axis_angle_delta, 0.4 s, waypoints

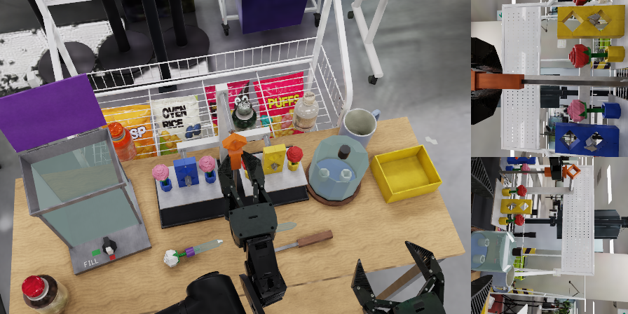R 382 -229 253, 98 18 1, 18 -98 4, 94. L 568 7 319, 100 5 1, -5 100 -1, 19. Camera 152 77 1088, 47 -8 -88, -17 -99 0

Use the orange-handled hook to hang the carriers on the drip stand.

left position: 1.4 0.0 0.0; rotation: 0.05 -0.95 0.29 1.6; gripper: 0.6
